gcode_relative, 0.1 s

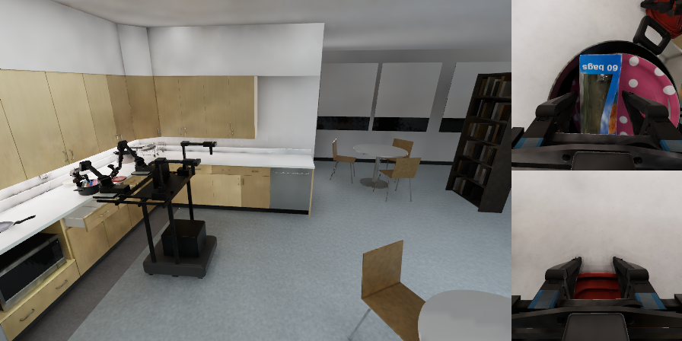R 500 -404 14, 69 7 -72, 11 -99 1, 54. L 529 -56 92, -1 -60 -80, -85 -42 32, 75. Camera -1610 2239 1136, 10 -94 -33, -99 -11 0

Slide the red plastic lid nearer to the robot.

T1 G91 G1 X2.8 Y0.5 Z3.9 A0.0 B-0.9 C0.1 S54.6
T2 G91 G1 X0.0 Y0.0 Z0.0 A0.0 B0.0 C0.0 S75.6
